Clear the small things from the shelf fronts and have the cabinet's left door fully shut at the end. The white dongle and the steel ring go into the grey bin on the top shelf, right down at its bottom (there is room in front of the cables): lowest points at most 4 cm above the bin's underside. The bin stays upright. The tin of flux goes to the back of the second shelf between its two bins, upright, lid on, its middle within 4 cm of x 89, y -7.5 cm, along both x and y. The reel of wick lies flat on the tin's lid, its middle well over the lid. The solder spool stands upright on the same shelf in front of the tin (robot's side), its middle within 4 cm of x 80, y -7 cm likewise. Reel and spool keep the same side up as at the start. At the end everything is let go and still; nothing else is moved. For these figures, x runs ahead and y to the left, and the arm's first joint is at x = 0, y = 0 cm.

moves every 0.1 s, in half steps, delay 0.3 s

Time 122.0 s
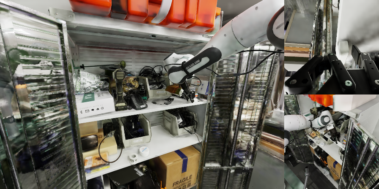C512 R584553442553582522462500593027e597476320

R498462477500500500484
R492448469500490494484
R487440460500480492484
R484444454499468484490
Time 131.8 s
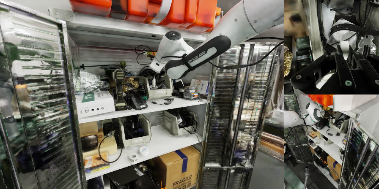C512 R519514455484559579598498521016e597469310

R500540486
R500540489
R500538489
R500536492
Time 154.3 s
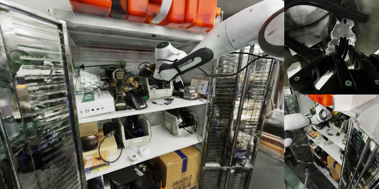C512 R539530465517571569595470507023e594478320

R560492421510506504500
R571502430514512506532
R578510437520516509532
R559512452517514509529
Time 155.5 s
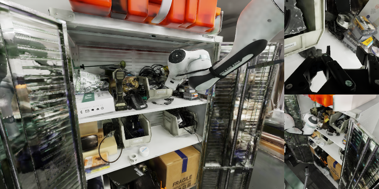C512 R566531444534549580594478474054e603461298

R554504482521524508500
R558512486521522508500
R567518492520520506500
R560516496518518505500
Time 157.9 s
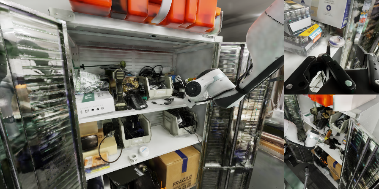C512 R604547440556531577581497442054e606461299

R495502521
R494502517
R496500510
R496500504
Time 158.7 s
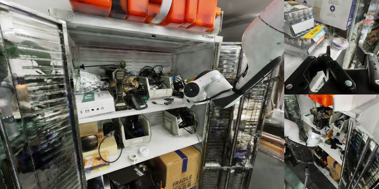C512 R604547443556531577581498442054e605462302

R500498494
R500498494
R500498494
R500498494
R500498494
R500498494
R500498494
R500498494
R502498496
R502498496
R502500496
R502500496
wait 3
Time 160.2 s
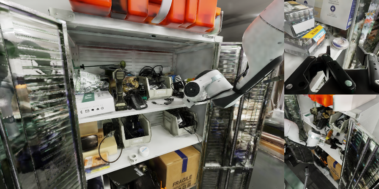C512 R604547443556531577581498442054e605462302

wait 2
R510510513
R518522524
R523528533
R524534543
R516530540
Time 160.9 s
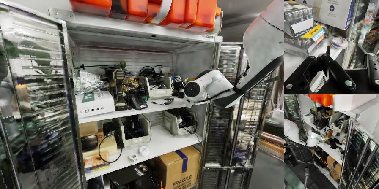C512 R605547443556531577581498442054e605462302

R513524546
R510520548
R509516544
R509516544
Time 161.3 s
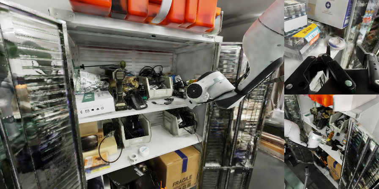C512 R608550444556531576581496442054e605463303

R509516541
R509516541
R506516538
R506520538
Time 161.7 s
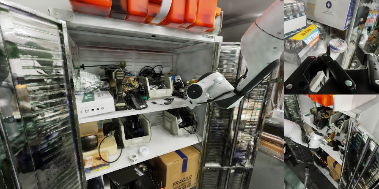C512 R610551447556531576581496442054e604464305

R506522538
R505522534
R503520533
R502516528
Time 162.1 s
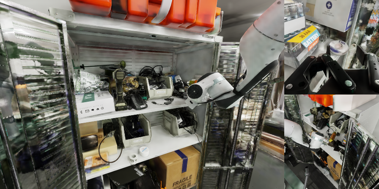C512 R611551449556531576581496442054e604465307

R501514527
R499512525
R499512525
R499512523
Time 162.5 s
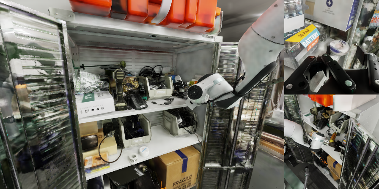C512 R611552449557531576581496442054e604466308

R500510517
R497510508
R497510503
R499508499
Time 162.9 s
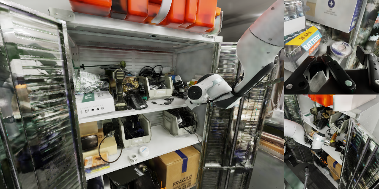C512 R612553452556530577581498442054e604467309

R500508494
R500508494
R500508494
R500508494499502501460
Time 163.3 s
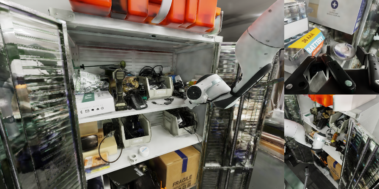C512 R611553454556530577581498442054e604467310

R500508494499502501460
R500508494499502501460
R502508493499502501460
R502508493499502501460
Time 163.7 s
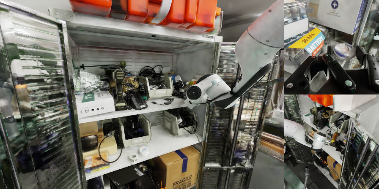C512 R611553454556530577581498442046e604467310

R502508493499502501460
R502508493
R502508493
R502508493
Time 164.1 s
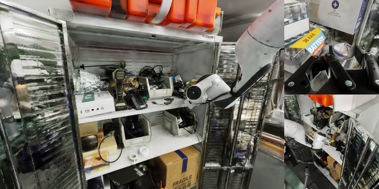C512 R611553454556530577581498442046e604467310

R502508493
R502508493
R502508493
R502508493
R502508493
R502508493
R502508493
R502508493
R502508493
R502508493
R502508493
R498502486
R492496477
R487490463
R481484449
R475478424
R474470403
R469470386499500499490
R463470377500498500490
R455476380501494499490
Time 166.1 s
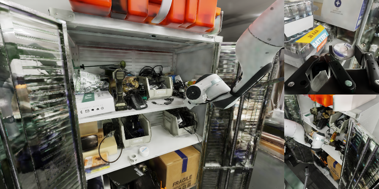C512 R607553450554531578582498443046e604466308

R449482386501490499490
R454486400503488497490
R451494411504484499490
R448496419506482497490
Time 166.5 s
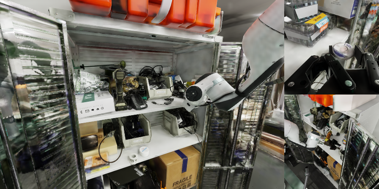C512 R598553438550533580585498447046e605462301

R444500424506480497490
R438508429506480497490
R437512436507478499490
R438516443507478499490
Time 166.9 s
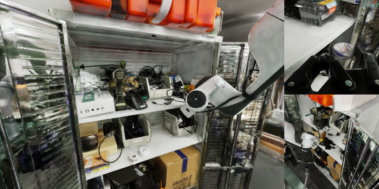C512 R588558428542534584590498456046e605460296

R438522452507478499490
R437528457507480499490
R436536464507480499490
R454522475507486499490
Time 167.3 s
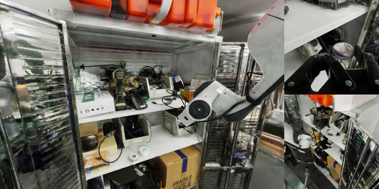C512 R577564421531534589595498468046e604460295

R452524479507486499490
R448524480509484497490
R440530477509482497490
R454518483509486497490
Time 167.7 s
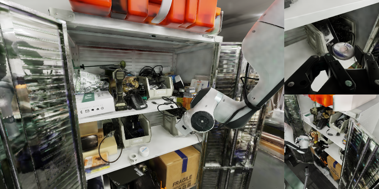C512 R568572417522535591597498477046e601461297

R451520483509486497490
R445522483510484499490
R434528483510480499490
R448516489510486499490
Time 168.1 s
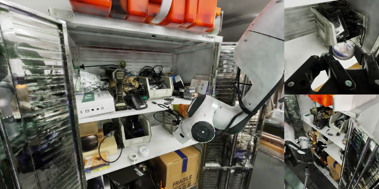C512 R560580414514535593599498486046e597463300

R446520490510484499490
R439522491510484499490
R430530490511480500490
R445518494511486500490
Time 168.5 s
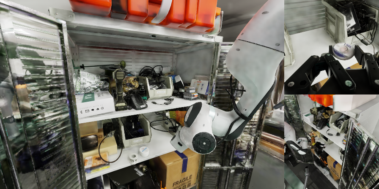C512 R552587410505535593600498495046e593466303

R441522493510484502490
R438524493508482500490
R428528491508480500490
R444514496510484499490
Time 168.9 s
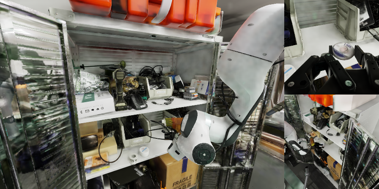C512 R544595408497535594600498504046e589470307

R439518494511484500490
R435522493511482500490
R425530488511478500490
R441518493511484500490e460528502
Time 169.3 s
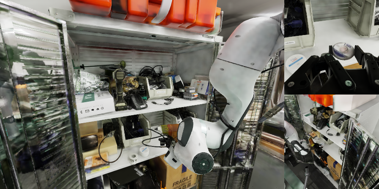C512 R536602405489536593599499513046e585475310

R439520494510484502490e458530502
R434522494510482502490
R428524494511480500490
R443514499511484500490
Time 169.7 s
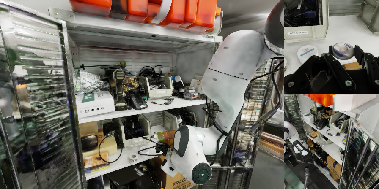C512 R527609402480536591598499521046e580480313

R448512500511486500490
R455506502511486503490
R456502503511486503490
R460496502511488503490
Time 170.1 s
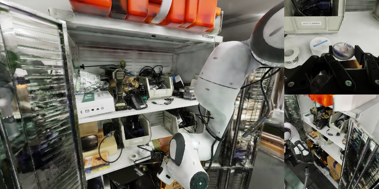C512 R519616400473536589596499530046e576485315

R465492503511490500490
R467488503511492500490e472510482
R467484503511492500490e472506479
R470482503510492502490
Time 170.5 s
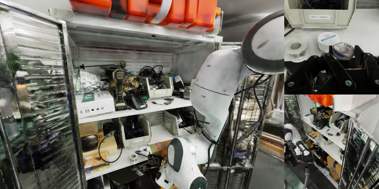C512 R515621399468536588594499535046e573488316

R470482503510492502490
R474482505510494502490
R480480508510494502490
R484476510510496502490
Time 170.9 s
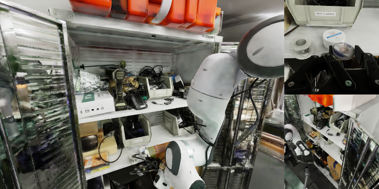C512 R512623398465535587593499537046e571491316

R487472510510496502490
R490470510510498502490
R490468510510498502490
R490470510510498502490
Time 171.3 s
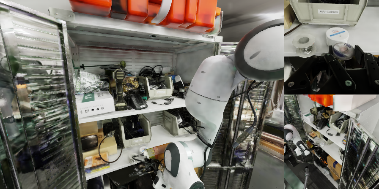C512 R511624397464535587592499538046e570492316

R491472505510498502490
R493478501506498500490
R499484499
R503488500
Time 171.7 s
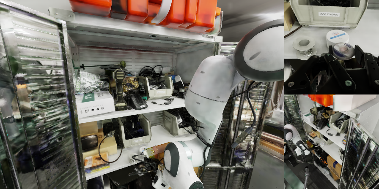C512 R510622399464532587592499539046e569492315

R506490500
R507492499
R504496496
R506500494
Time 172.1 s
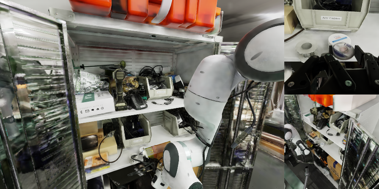C512 R509621399463531588592498539046e569491314

R506502494
R504502496
hold
hold
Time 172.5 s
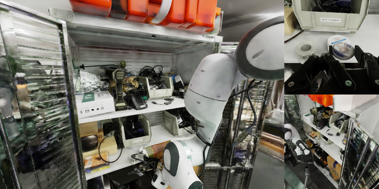C512 R509620399463531588592498539046e569491314

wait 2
R487504527500498500490
R476506550500494500490
R474508557
R474516566
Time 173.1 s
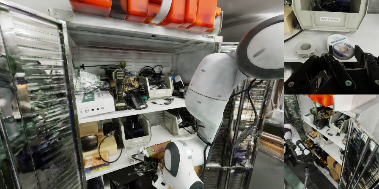C512 R509620399463531588592498539046e569491314

R474526563497496500490e481544518
R472534557e476550515
R472536549
R472534537
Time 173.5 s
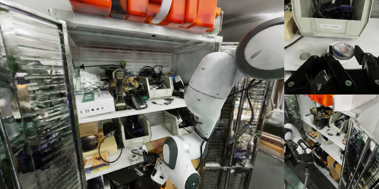C512 R507617406461530587591498542046e570491316

R472536529499496499490
R474536525
R475536523e469542499
R477534522e466540496
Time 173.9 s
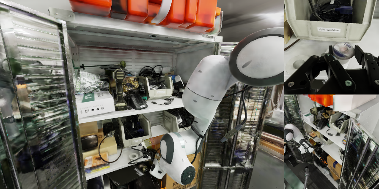C512 R505619411460531586591498542046e569494317

R480536516
R480538511
R483536508
R486532508
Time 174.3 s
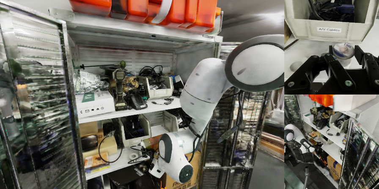C512 R504620413460531586590498543046e567497317

R487528510e472530491
R487524510e475528491
R486520508500498500532
R487514504500498500532
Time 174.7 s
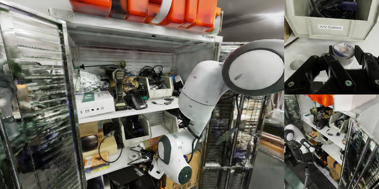C512 R504622414460531586590498543046e565499317

R496510504500500500532
R503504503500500500526
R506498503500502500517
R506496500500500500508
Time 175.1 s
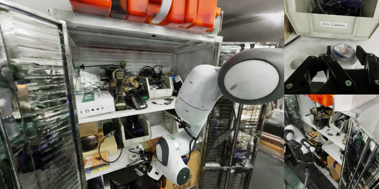C512 R502625414458531585589498545062e563501316

R503494497
R502496496
R502496496
R502496496
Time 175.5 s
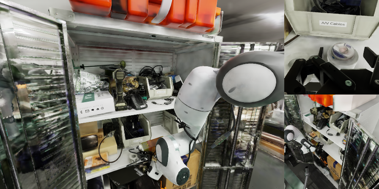C512 R502625415458531586590498544079e563502316

R502496496
R502496496
R502496496
R502496496
R502496496
R502496496
R502494496
R500494497
R500496497
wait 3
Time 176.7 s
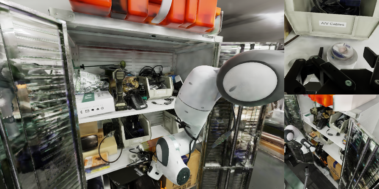C512 R502625415458531586590498544079e563502316

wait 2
R497508506492502497500
R496512510485502495500
R494514514479502492500
R494514522479502492500
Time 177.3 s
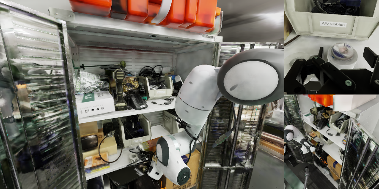C512 R502625414458532585589498545079e563501316

R496514528478502491500
R496518528479502490500
R497516525485500490500
R495514521490500493500
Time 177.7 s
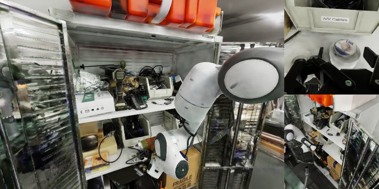C512 R502627414459542581590501544079e564501317

R494514517496500496500
R493516513
R494516511
R494516511
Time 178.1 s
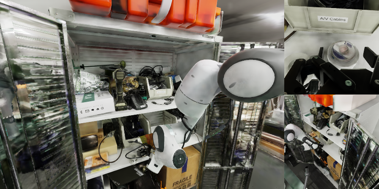C512 R502627416461549578590501544079e565501318

R495516513
R497514511
R498512507
R498506504
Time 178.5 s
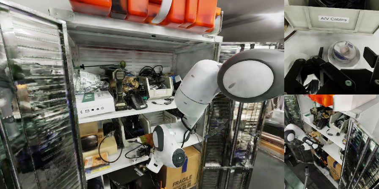C512 R501627416461549578589501545079e566501319

hold
hold
R501496499
R503496497
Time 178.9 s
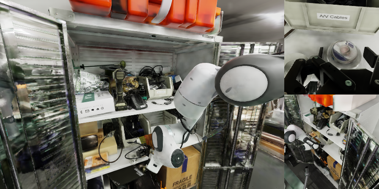C512 R501629417461549578589500545079e565503320

R503496497
R503496497
R503496497
R503496497
R503496497
R503496497
R503496497
R503496497
R503496497
R503496497
R503496497
R501496499
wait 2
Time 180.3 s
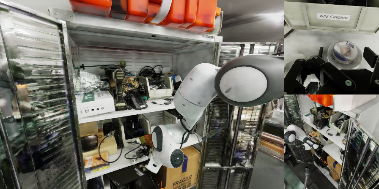C512 R501629417461549578590500544079e565503320

hold
hold
hold
hold
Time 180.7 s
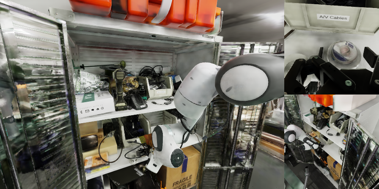C512 R501629417461549578590500544079e566503320

R500500500501500499460
R500500500501500499460
R500500500500500500460
R499500499500500500460
R500502500500500500460
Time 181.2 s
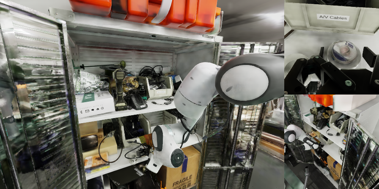C512 R501629417462550578590500544067e566503320

R500500500500500500460
R500500500500500500460
R499500501
R499500501
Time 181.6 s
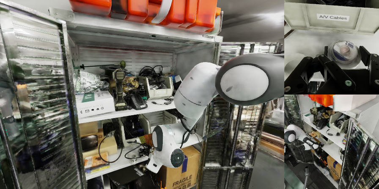C512 R501629417462549578590500544063e566503320

R499500501
R499502501
R499500501
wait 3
R510506507
R520510512
R545512524500506500490
R563512534499510501490
R581512542499516501490
R594512546499520501490
R576512533497516503490
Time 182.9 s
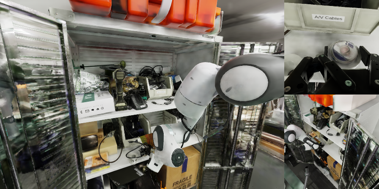C512 R505629419464549579591499543063e566503320

R574512532497516503490
R577512532497518503490
R563512523497514503490
R569512529497514503490
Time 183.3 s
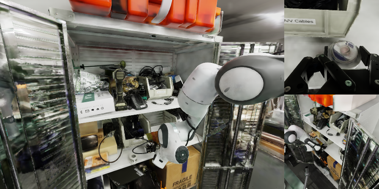C512 R516629426470549582594499535063e568503322

R574512534497516503490
R582512546497516503490
R586512553497516503490e537512536
R578512559497514503490e539518538
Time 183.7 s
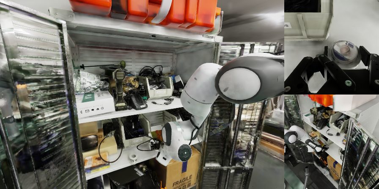C512 R525629431476549584596499529063e570503324

R568512563497512503490
R545512568498508504490
R528514570500506503490
R505516572
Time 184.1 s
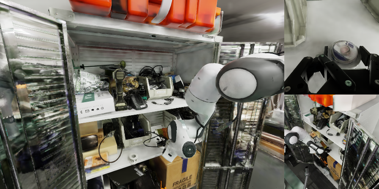C512 R539628438483549585598499521063e574503327

R492520573
R480520577497496500490
R472520581497494500490
R470520584497494500490
